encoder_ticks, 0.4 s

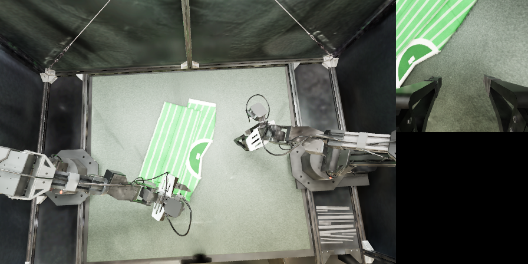R joints -21 -18 61 -6 13 48, 109 -180 70, 19 54 -82, 51 -77 -38, 57. L joints -14 7 44 13 -6 0, -105 40 55, -20 -69 -69, 91 -39 13, 58. Camera -66 -8 996, 21 -1 -98, -5 -100 0
1805,1842,2741,1979,2196,2589,57,1883,2130,2545,2196,1985,2049,58

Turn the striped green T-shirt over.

1786,1880,2655,2006,2294,2381,57,1880,2122,2482,2145,2110,1998,58
